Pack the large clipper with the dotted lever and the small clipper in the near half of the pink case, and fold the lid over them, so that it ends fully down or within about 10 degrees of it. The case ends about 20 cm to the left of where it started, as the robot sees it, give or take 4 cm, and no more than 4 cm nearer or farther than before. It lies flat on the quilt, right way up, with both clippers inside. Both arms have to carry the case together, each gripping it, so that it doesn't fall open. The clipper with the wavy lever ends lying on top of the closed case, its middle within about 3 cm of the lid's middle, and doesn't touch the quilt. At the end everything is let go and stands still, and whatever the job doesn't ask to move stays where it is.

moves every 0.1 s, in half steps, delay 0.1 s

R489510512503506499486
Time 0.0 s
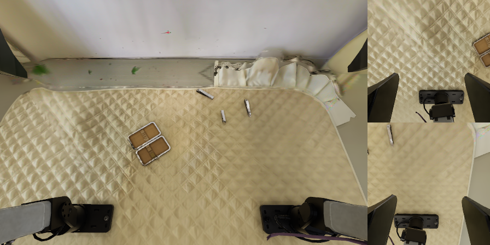C566 R591566309499588547600501501087 L411565305501588547600500497087

R480522526505512498486
R446550535505512498476
R418566541507510499485
R395578538505508498477
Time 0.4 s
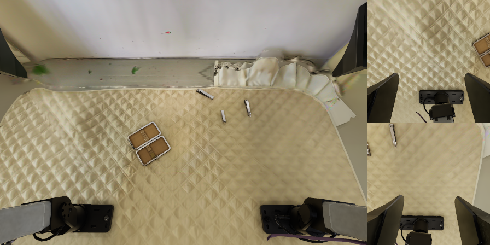C566 R582577311498591541600502501059 L411565305501588547600500497087

R388580539506508501485
R385582540506508501476
R385590540504508502485
R384600541499506502491
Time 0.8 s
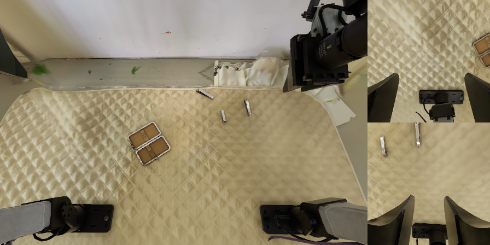C566 R561593313496593538600502505031 L411565305501588547600500497087

R381610542496504500500
R387610540496502500500
R391608536496500500500
R417600529496500500500
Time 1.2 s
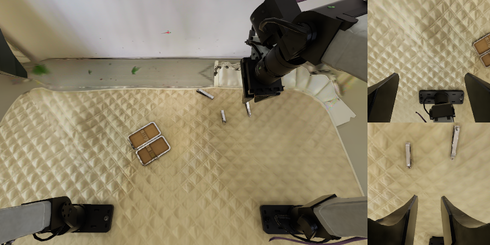C566 R542612317495595529600503509030 L411565305501588547600500497087

R439594522496500498500
R472576510496502495500
R492560498494502495500
R499534497497502494500
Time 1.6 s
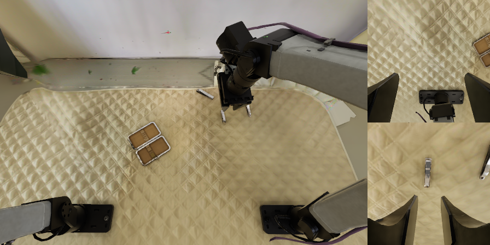C566 R535626318496597524599502510030 L411565305501588547600500497087

R501516498
R500508500
R500506500
R503506499
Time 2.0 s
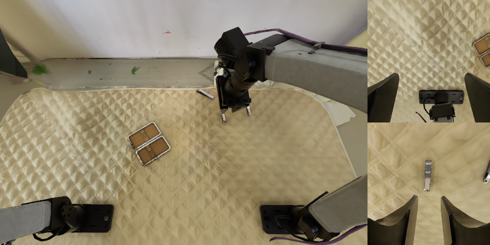C566 R535627318496597524599502510030 L411565305501588547600500497087

R503506499
R503506499
R503504499
hold
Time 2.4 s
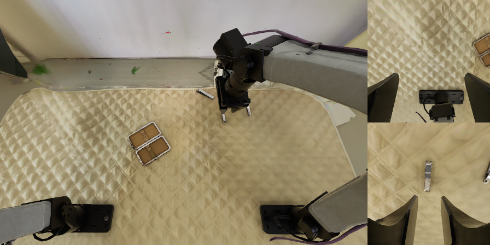C566 R535628318497597524599500510030 L411565305501588547600500497087

hold
hold
hold
hold
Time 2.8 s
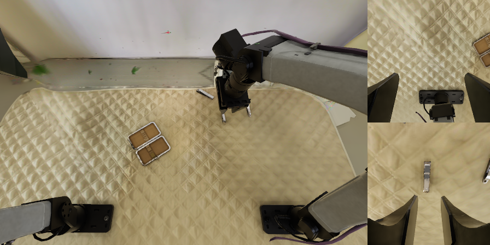C566 R535628318498597524600500510030 L411565305501588547600500497087

R494520508503504504500
R486540518506508505500
R485556515504508505500
R489560508504506502500
R491544504502504501500
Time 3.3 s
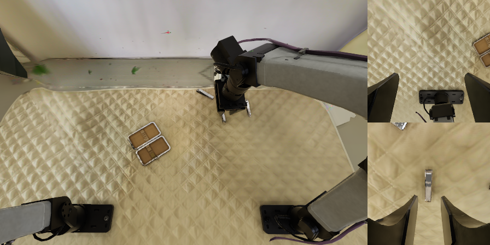C566 R534636318498597524600500506030 L411565305501588547600500497087

R494532503
R497518505502502501500
R500514500
R500508500
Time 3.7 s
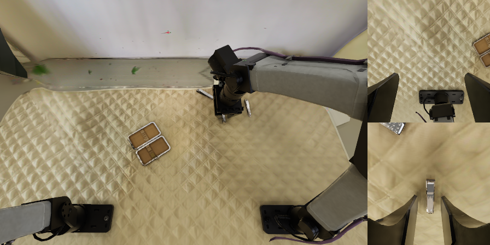C566 R534639318499597524600500506030 L411565305501588547600500497087

R500508500
R500508500
R500508500
R500508500
R500508500
R500508500500500500470
R500508500500500500470
R504508497498500499484
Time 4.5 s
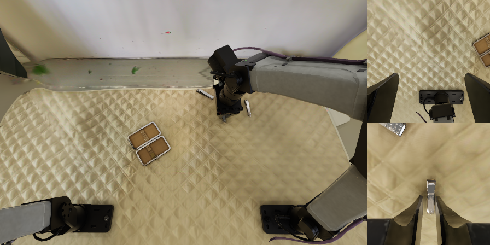C566 R534639318499597525600500505009 L411565305501588547600500497087

R502508496497500501492
R502508496497500501492
R502508496497500501492
R504506493
R506504489494498499492
R509494482491494495492
R513482475488488494492
R515450467483460493492
R517418464480434492492
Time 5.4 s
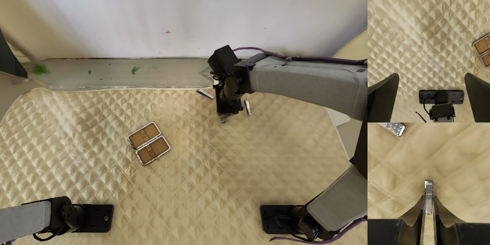C566 R534639318499597524600499509009 L411565305501588547600500497087

R476388456482404495492
R432364453486386502492
R380388436488372505492
R353420419488366505492
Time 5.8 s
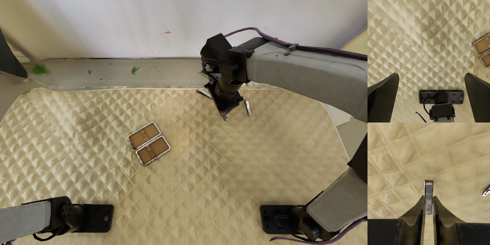C566 R525625317493598519584496553009 L411565305501588547600500497087

R353458406485364503492
R361484403481364497492
R374490408482364500492
R379482412485364503492
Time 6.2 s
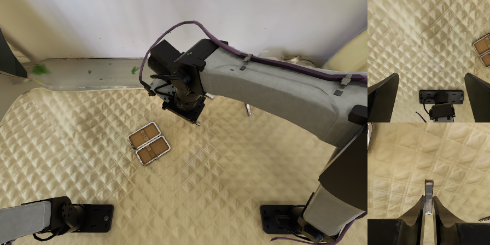C566 R497623305484598508532498595009 L411565305501588547600500497087

R382476419487368507492
R382478423488372510492
R398498436490390511492
R418516446491406509492
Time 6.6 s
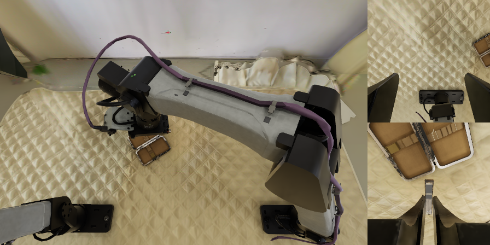C566 R473624296478598496471498596009 L411565305501588547600500497087

R462524460489434503492
R490522472489456499492
R504502479488474501492
R507492483490484502492
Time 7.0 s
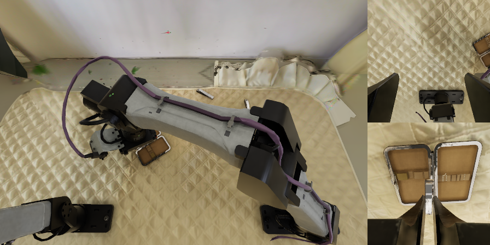C566 R467629293480598490449498586009 L411565305501588547600500497087

R507492481488488501492
R507490481488490501492
R505486482490492502492
R505486482490492502492
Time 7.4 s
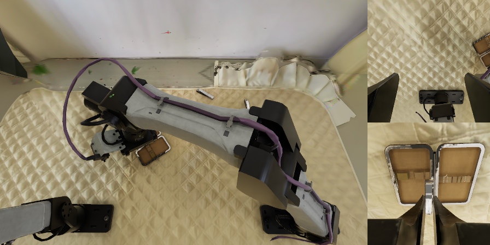C566 R467630292481598489447499585009 L411565305501588547600500497087

R506486485490494502492
R506488488493496501492
R506488492
R504488497
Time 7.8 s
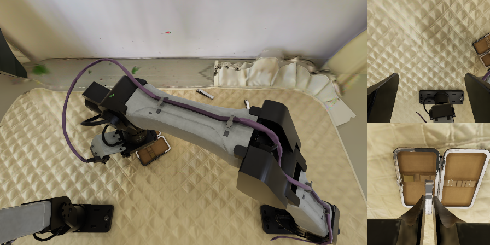C566 R467630290481597484444502583009 L411565305501588547600500497087

R503488499
R499488502
R499488502
R498488504
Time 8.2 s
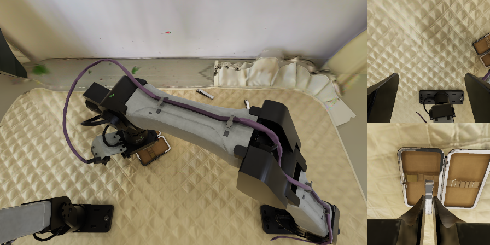C566 R468630290482597484444503583010 L411565305501588547600500497087

R496488503
R496488503
R496490503
R498490504
R498490504
R498492504
R497496501
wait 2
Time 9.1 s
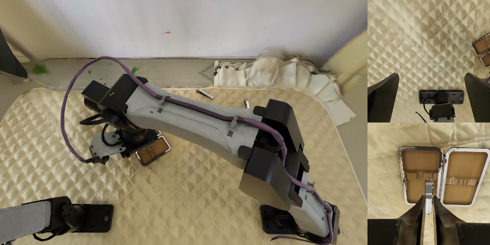C566 R468629290480597484444502583010 L411565305501588547600500497087

hold
R493516505502502501492
R486532506504502505492
R489542503
R496552503502502501492
R495540504
R493528505503502504492
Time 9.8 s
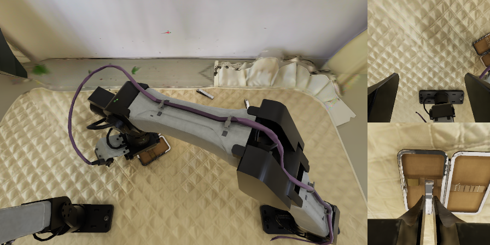C566 R469634289482597483444504583010 L411565305501588547600500497087

R494524503
R495518504502502501492
R495514504
R495512504
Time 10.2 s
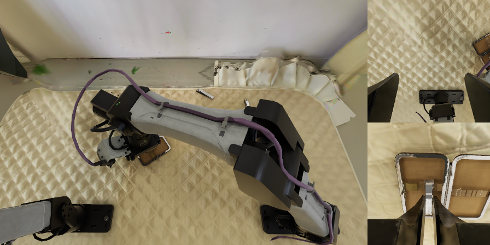C566 R469636289481597484444503583010 L411565305501588547600500497087

R494512503
R494512503
R496512503502502501514
R499512502500502500509
R502510501501500498507
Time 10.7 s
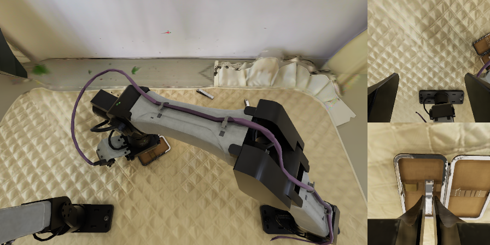C566 R468636289481597484445503583020 L411565305501588547600500497087

R502508501
R502506501
R503506499
R503506499
R505504498
R507502495497500496500
R513490493497500494500
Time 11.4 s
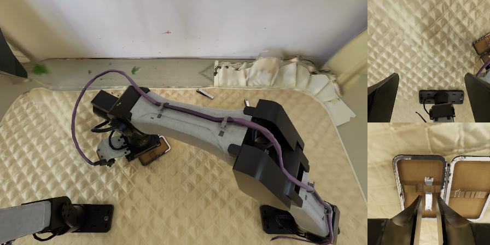C566 R468636289481597484445503583018 L411565305501588547600500497087

R514478491497500494500
R515458492496502491500
R517438493496506491500
R520418508498522495512
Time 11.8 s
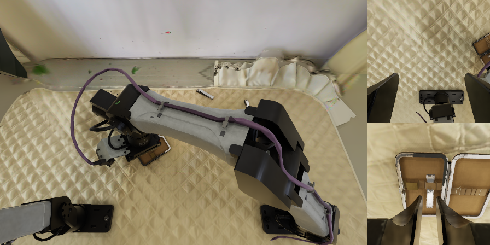C566 R468632290480597484445502584018 L411565305501588547600500497087

R531412523497538496512
R565428565499556497508
R591436610501568503500
R624450639502576501500
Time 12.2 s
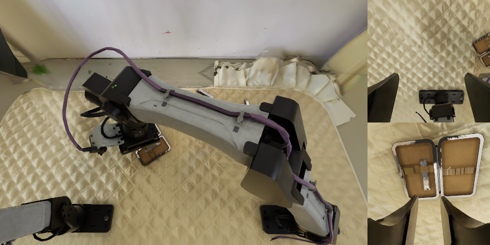C566 R473624297477597488464503593030 L411565305501588547600500497087

R636464642503578499500
R630476632503576499500
R623482623501574498500
R614482624504572502500
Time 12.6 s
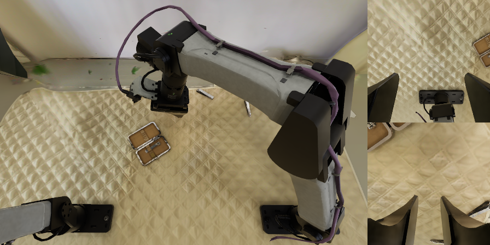C566 R497622320478597496505505600030 L411565305501588547600500497087

R608480630507572504500
R587496624511564506500
R565520613511554506500
R541554564500536500500
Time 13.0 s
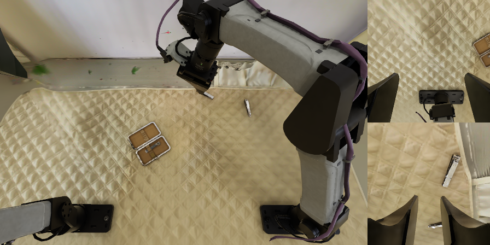C566 R515619339476596510540501592030 L411565305501588547600500497087

R523570530495524497500
R506552510495512497500
R502534505496506498500
R500522509
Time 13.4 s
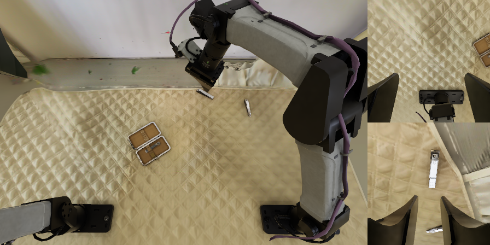C566 R518625341477597510548502588030 L411565305501588547600500497087

R501522507
R501522507
R502522505
R500520504
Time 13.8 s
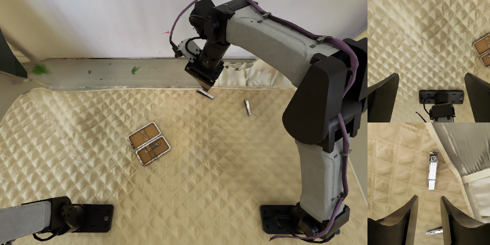C566 R518626342477597510549502587030 L411565305501588547600500497087

R501512503
R501504503
R498496504
R499496502
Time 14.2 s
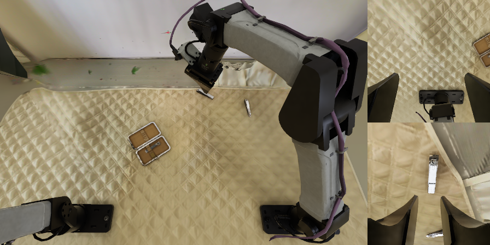C566 R518628342478597509549503587030 L411565305501588547600500497087

R499496502
R499496502
R499496502
R499496502
R499496502
R499496502
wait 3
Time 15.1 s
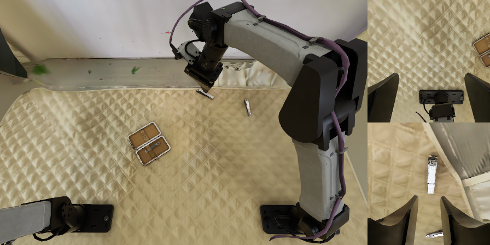C566 R518628342478597510549502587030 L411565305501588547600500497087

hold
R494520508504502502500
R487542520507506504500
R489558517505506503500
R495572506
R499566497496502498500
